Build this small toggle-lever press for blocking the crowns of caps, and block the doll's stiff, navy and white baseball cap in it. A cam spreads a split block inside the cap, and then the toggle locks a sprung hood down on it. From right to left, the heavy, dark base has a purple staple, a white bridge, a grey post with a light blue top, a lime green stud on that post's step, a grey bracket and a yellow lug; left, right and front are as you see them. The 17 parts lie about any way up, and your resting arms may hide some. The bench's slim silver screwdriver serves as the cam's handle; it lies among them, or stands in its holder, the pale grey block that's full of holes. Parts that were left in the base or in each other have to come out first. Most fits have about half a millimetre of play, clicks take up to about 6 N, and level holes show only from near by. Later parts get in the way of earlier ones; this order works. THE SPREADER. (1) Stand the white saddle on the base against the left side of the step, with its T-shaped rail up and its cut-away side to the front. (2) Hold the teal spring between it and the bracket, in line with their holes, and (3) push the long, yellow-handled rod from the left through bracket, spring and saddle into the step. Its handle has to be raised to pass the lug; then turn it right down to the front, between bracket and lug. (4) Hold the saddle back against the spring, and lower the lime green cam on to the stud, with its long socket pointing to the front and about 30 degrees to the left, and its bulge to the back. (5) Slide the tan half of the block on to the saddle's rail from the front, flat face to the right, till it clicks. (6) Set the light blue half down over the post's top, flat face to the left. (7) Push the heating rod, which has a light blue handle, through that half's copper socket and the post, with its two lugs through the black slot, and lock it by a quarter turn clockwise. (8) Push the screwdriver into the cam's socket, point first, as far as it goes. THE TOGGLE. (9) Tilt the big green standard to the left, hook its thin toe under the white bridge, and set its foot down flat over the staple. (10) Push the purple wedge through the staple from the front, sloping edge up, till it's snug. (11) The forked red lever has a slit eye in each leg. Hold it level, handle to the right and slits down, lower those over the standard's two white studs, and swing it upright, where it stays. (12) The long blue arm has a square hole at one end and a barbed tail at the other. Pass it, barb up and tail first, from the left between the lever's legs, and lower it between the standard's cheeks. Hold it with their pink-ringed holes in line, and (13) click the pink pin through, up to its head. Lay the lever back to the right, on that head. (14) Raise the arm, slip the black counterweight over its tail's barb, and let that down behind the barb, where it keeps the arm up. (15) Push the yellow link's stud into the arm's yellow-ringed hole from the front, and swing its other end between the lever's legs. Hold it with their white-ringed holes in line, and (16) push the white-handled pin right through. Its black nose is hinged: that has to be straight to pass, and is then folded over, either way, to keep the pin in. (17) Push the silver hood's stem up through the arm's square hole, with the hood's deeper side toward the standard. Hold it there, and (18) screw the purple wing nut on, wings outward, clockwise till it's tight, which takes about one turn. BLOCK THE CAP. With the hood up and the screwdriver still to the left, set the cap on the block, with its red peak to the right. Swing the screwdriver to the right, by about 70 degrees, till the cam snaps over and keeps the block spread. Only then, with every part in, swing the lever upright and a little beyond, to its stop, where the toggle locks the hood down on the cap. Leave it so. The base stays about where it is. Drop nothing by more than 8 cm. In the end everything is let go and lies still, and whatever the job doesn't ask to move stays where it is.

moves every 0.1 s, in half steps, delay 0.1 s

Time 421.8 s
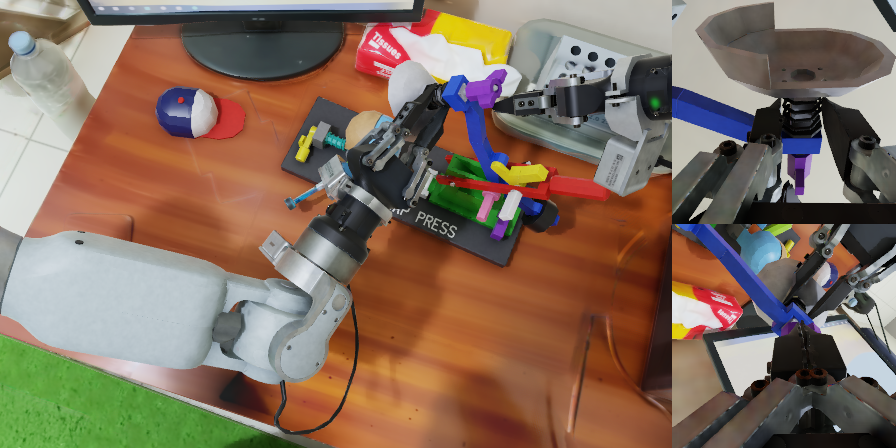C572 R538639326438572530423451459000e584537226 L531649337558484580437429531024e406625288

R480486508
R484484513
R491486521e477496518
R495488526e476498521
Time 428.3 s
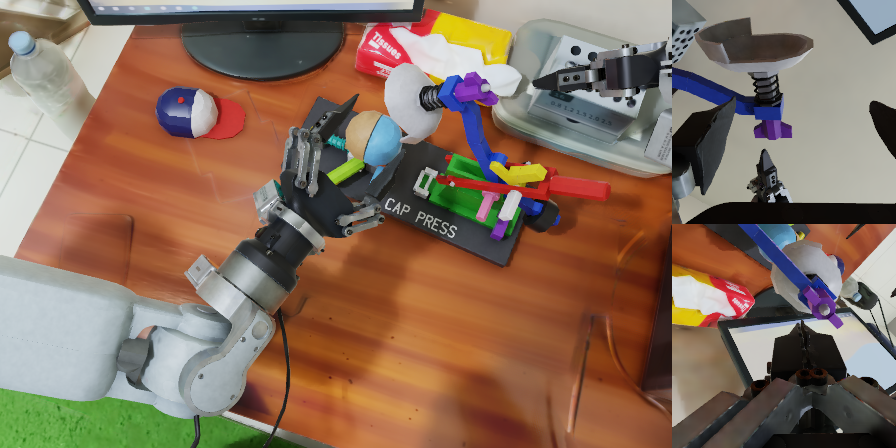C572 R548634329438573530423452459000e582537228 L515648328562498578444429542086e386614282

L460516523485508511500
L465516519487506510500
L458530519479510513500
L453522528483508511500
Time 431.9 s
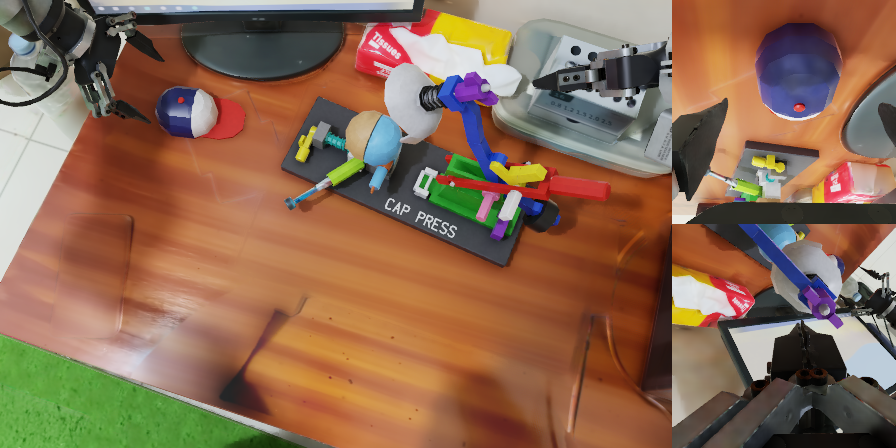C572 R548634329438573530423452459000e582537228 L442697364549587494514498599091e386599285

hold
hold
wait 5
L496502500498498501500
L492504501496496502500
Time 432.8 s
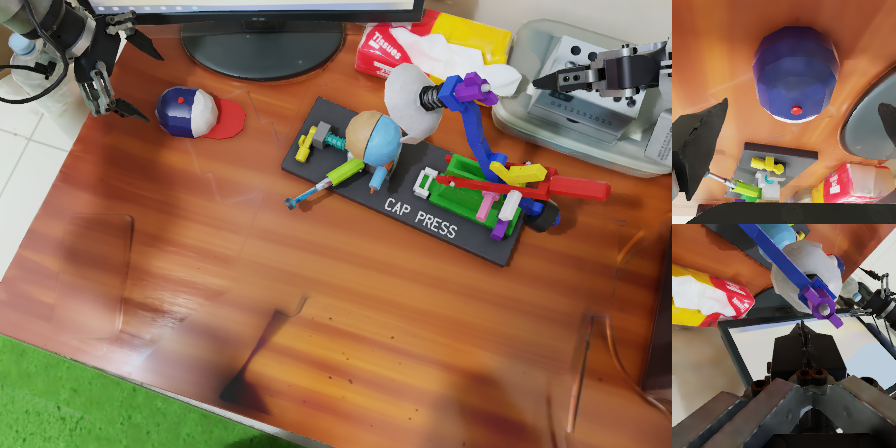C572 R548634329438573530423452459000e582537228 L442697364549587494514499599091e387599286

L504524500
L519538499
L520536496
L514528498
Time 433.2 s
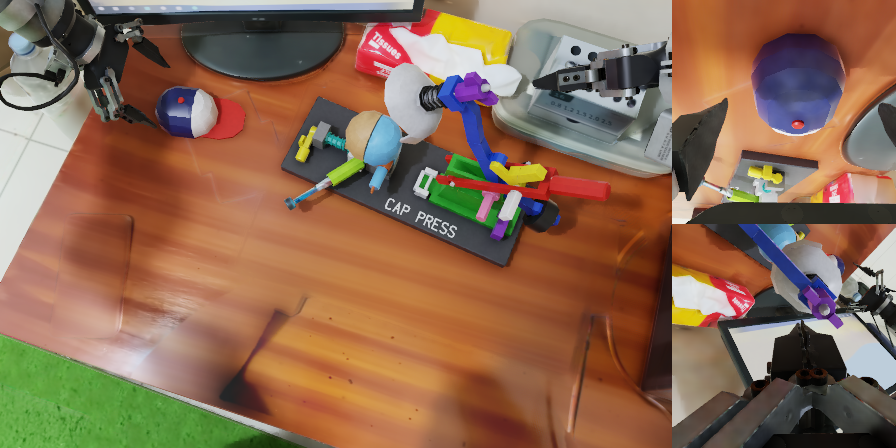C572 R548634329438573530423452459000e582537228 L443702363549587493513500599091e389601287

L511524500
L513522499
L509516501
L507512501
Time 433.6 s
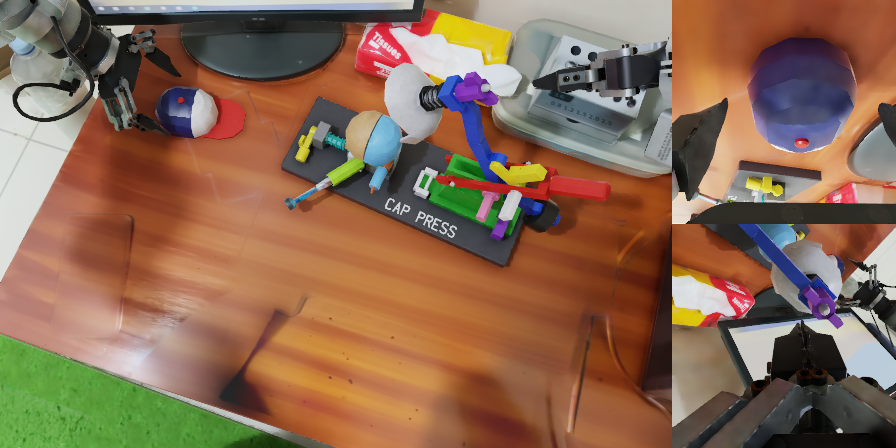C572 R548634329438573530423452459000e582537228 L446707363549587493513500599091e391603287

L507512501
L507512501
L507512501
L505510502
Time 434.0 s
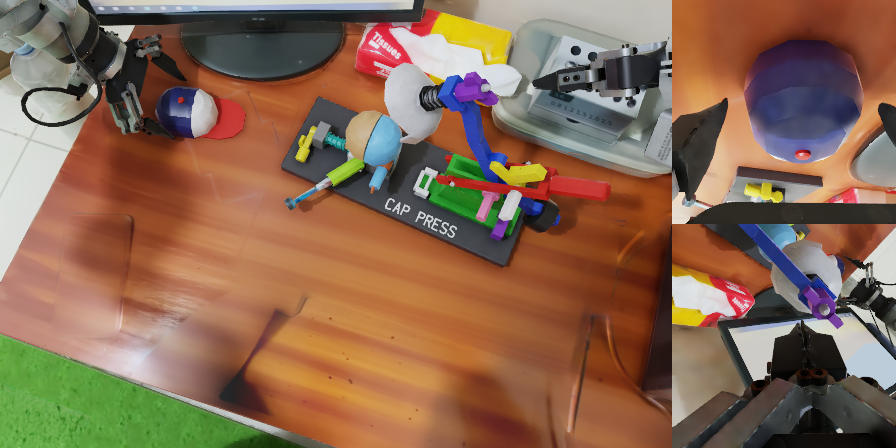C572 R548634329438573530423452459000e582537228 L447710363549587493513501599091e392605288

L504506500
hold
hold
hold
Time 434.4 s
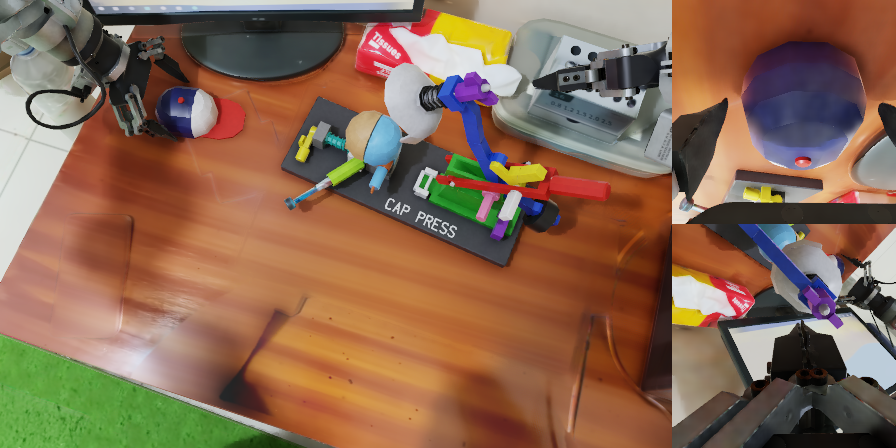C572 R548634329438573530423452459000e582537228 L448710363549587493513500599091e393605288

hold
L500500500500500500460
L498500501500500500460
L498500501500500500460
L498500501500500500460
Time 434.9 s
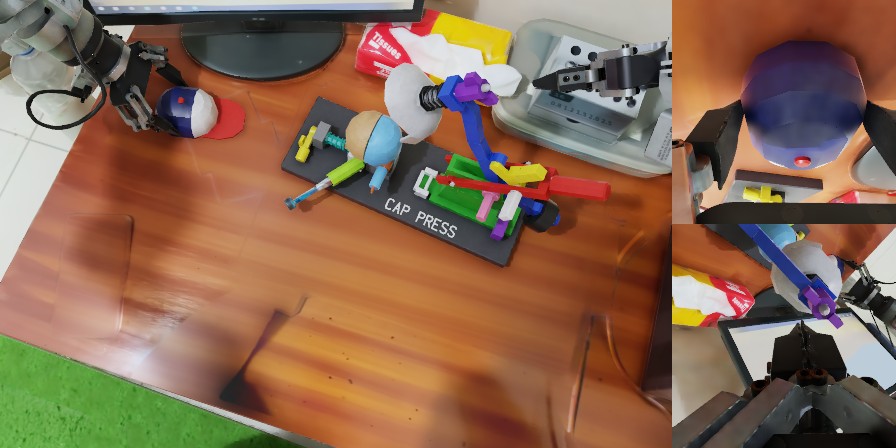C572 R548634329438573530423452459000e582537228 L448710363549587493513500599071e393605288

L500500500500500500460
L500500500500500500460
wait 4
L500470500
L503442501
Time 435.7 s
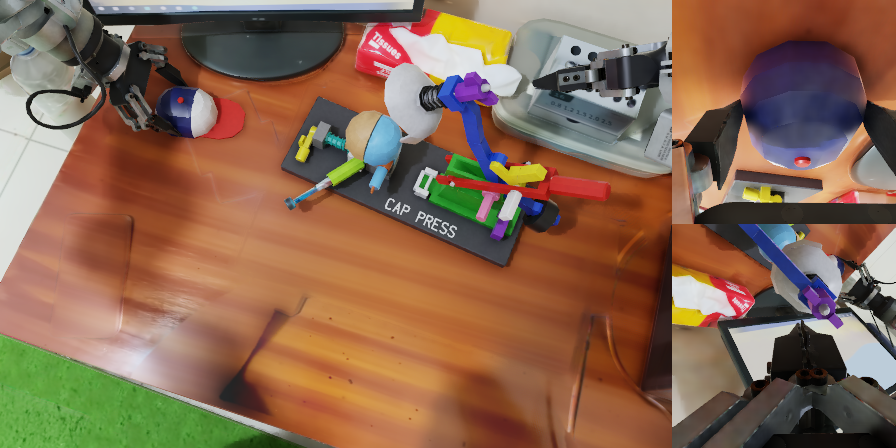C572 R548634329438573530423452459000e582537228 L448710362549587493513501599071e392604288

L522414500502504499490
L543410489502508499490
L568414481502512499490
L582424477500514500490
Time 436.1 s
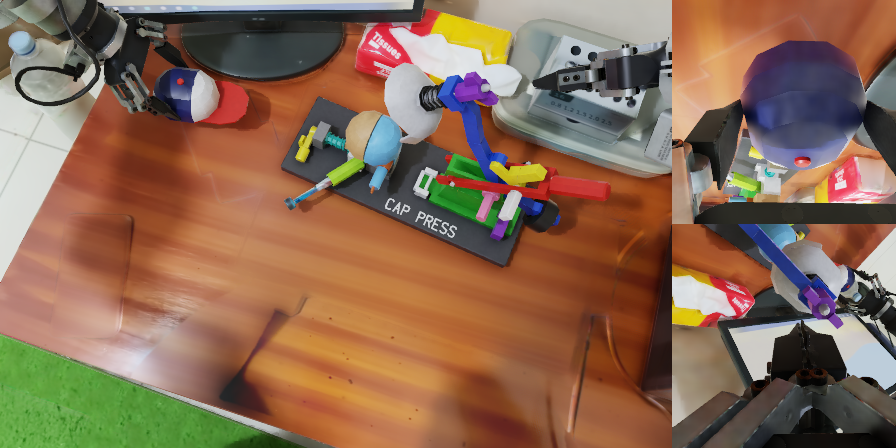C572 R548634329438573530423452459000e582537228 L453695362548587492515500599071e389597287

L582442477499514498490
L576454480501512497490
L563464481500508500490
L568466481500510500490
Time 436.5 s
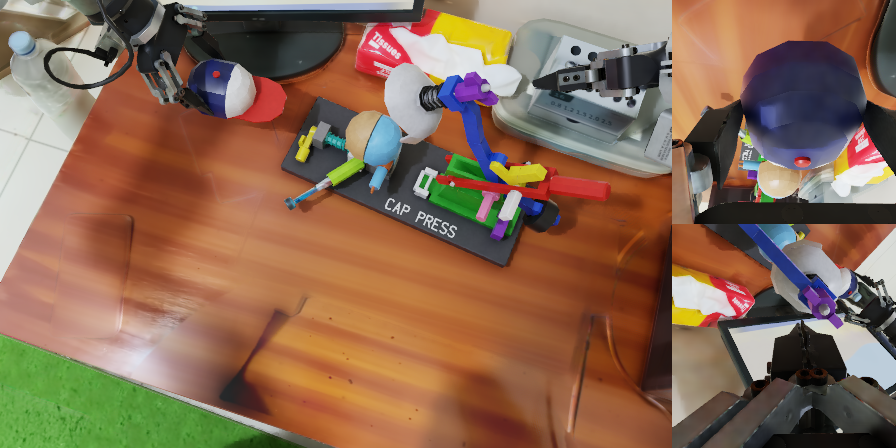C572 R548634329438573530423452459000e582537228 L467684357548587488523500597071e391593289

L572468481502510499490
L570470482502510499490
L570472482502510499490
L572474481500510500490
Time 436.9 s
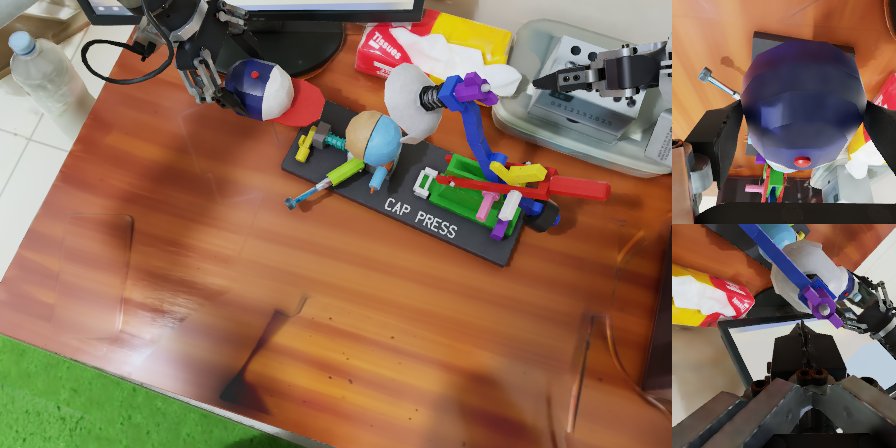C572 R548634329438573530423452459000e582537228 L482678353547587485530500595071e397590292

L570474480500508500490
L570478482500510500490
L570484482502510499490
L566488482502510499490
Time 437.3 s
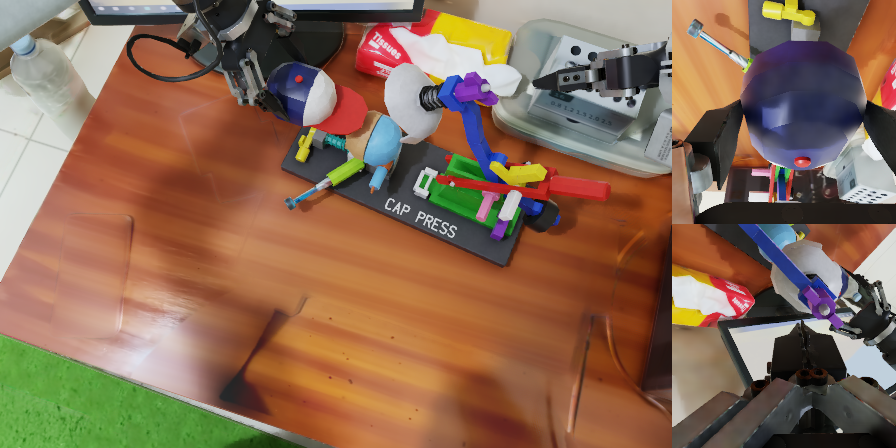C572 R548634329438573530423452459000e582537228 L494675350546587482535500594071e403589294

L543490489
L534500493499504498490
L531508496500504500490
L532512493e529494508
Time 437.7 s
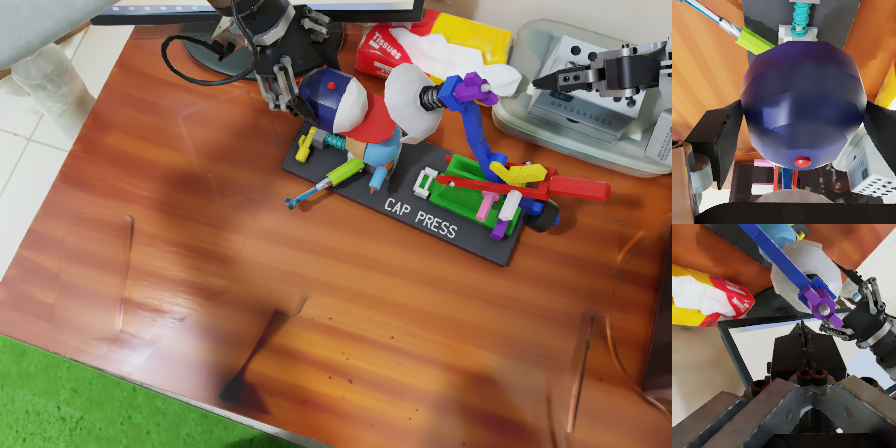C572 R548634329438573530423452459000e582537228 L503675347545587480540500592071e409589296

L526510494500504500490e524492505
L514508498
L515506500
L514506498502502499490
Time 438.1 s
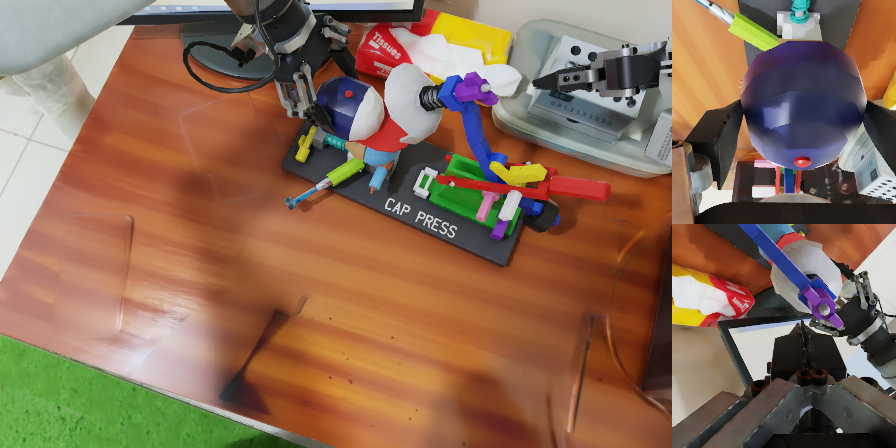C572 R548634329438573530423452459000e582537228 L507677346545587479541500591071e413589297

L514508497
L514506497500504500490
L514506497
L508504499
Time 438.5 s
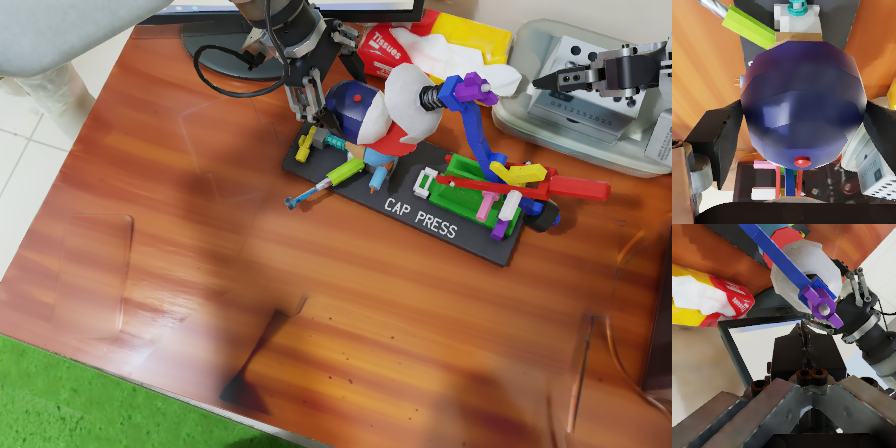C572 R548634329438573530423452459000e582537228 L510678345544587479543500590071e415589298

hold
hold
hold
L517506493
L531514487498498501490
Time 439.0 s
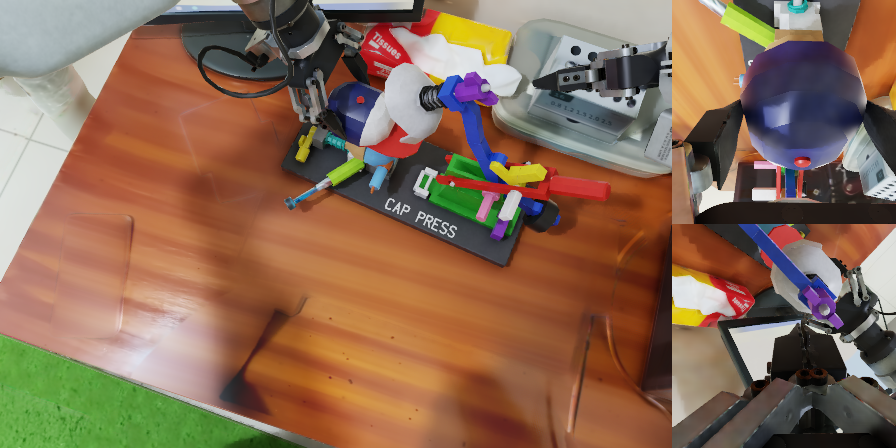C572 R548634329438573530423452459000e582537228 L511679345544587479543500590071e417590298

L528524484
L516528491
L504518500
L504516498
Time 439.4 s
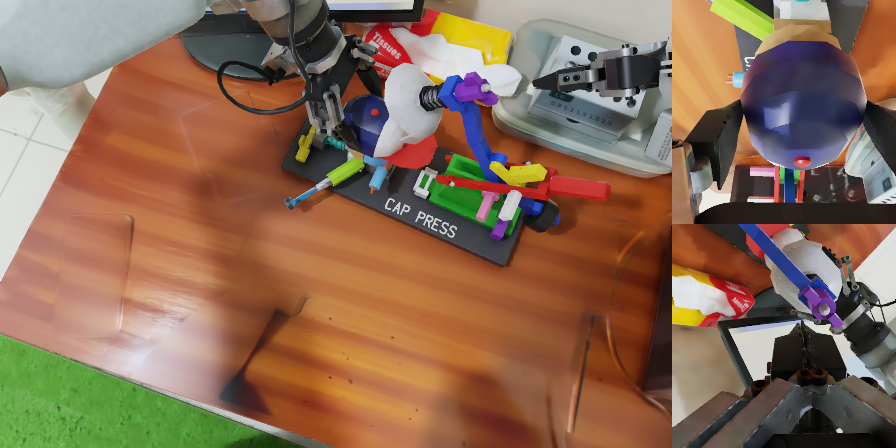C572 R548634329438573530423452459000e582537228 L514683343544587478543501590071e419592298

L502518499
L502522499
L500518500
L500514500
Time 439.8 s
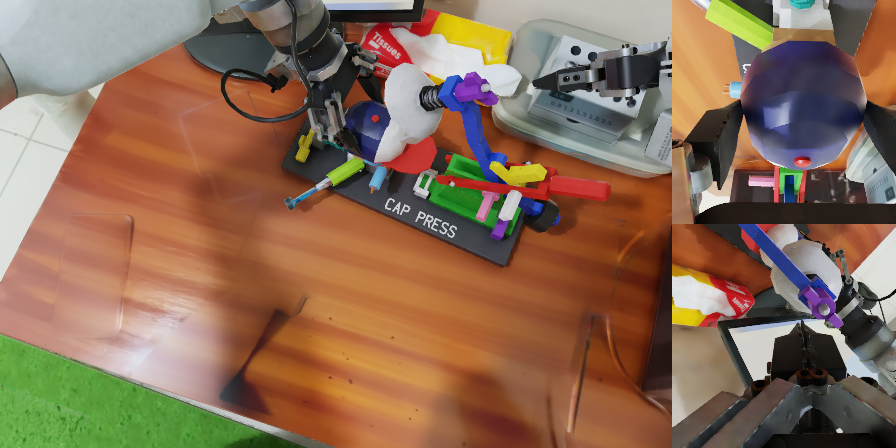C572 R548634329438573530423452459000e582537228 L515687343544587478543501590071e420594299

L500510500
L501512502
L501514502
L500512500
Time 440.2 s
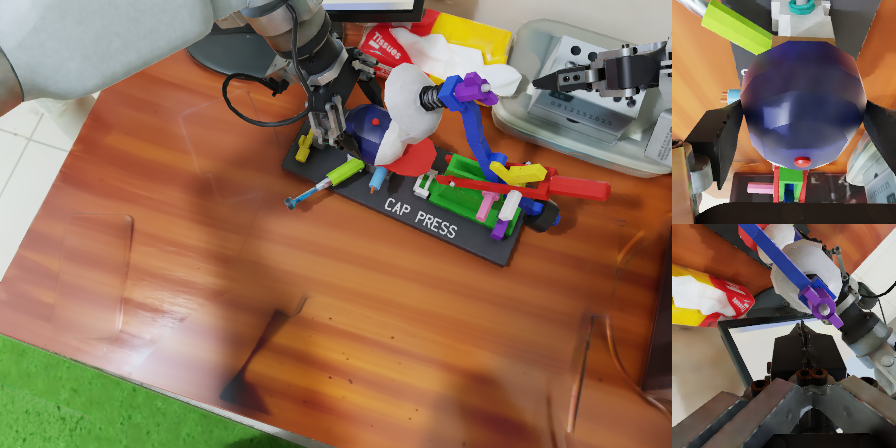C572 R548634329438573530423452459000e582537228 L515689343544587478543501590071e420595299

L500506500
hold
hold
hold
L500500500500500500520
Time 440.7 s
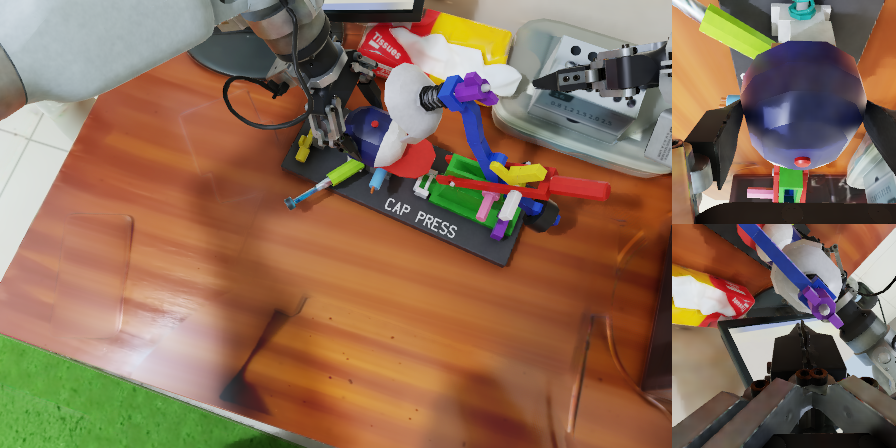C572 R548634329438573530423452459000e582537228 L515690343544587478542501591071e420596299

L501498502500500500520
L501498502500500500518
L502498499500500500508
L493482503
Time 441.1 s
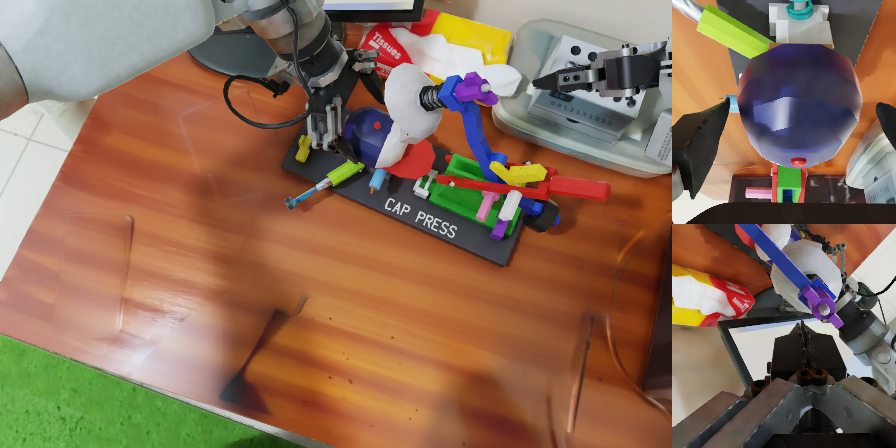C572 R548634329438573530423452459000e582537228 L515690343544587478542501591090e420595299

L481464508
L466438518
L459422521
L476446514
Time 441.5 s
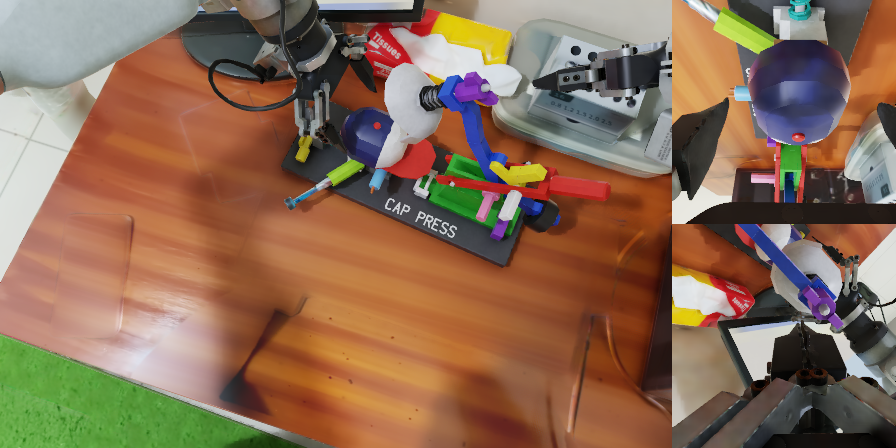C572 R548634329438573530423452459000e582537228 L509680345544587478543501590090e418592298

L493478505
L500500496
hold
hold
